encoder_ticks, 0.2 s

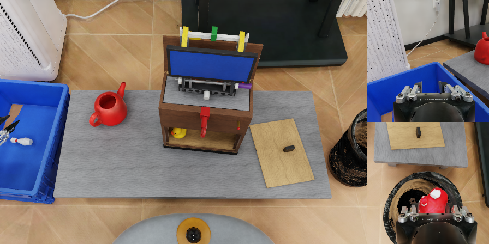R joints -23 16 -19 59 3 24 -66, 470 -603 340, 29 23 -93, 96 -4 29, 55. L joints 27 -36 45 -17 -82 -31 58, 559 595 249, 82 -39 -42, -47 -88 -10, 37. Camera 84 27 1233, 43 0 -90, 0 -100 0
1786,2226,1832,2719,2080,2317,1299,55,2351,1641,2559,1854,1120,1694,2709,37

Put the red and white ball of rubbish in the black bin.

1794,2236,1836,2696,2083,2327,1295,16,2351,1641,2559,1854,1120,1694,2709,37
